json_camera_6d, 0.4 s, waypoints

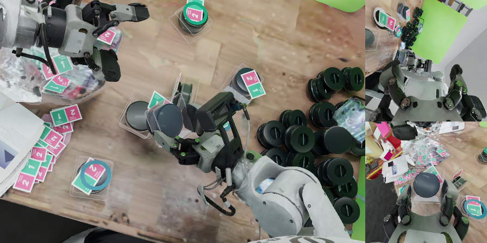R -21 2 758, -77 -51 38, 63 -49 61, 75. L -77 -124 668, 88 10 46, 43 -59 -68, 110. Camera 861, 27 -26 -92
{"right": {"position": [-0.021, 0.002, 0.758], "rotation": [0.126, -0.704, -0.699, 0.627, -0.489, 0.606], "gripper": 0.075}, "left": {"position": [-0.077, -0.124, 0.668], "rotation": [-0.208, -0.798, 0.566, 0.428, -0.595, -0.681], "gripper": 0.110}}

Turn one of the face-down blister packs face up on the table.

{"right": {"position": [-0.003, -0.073, 0.701], "rotation": [0.535, -0.507, -0.676, 0.471, -0.485, 0.737], "gripper": 0.035}, "left": {"position": [-0.062, -0.127, 0.646], "rotation": [-0.219, -0.667, 0.712, 0.249, -0.744, -0.620], "gripper": 0.110}}
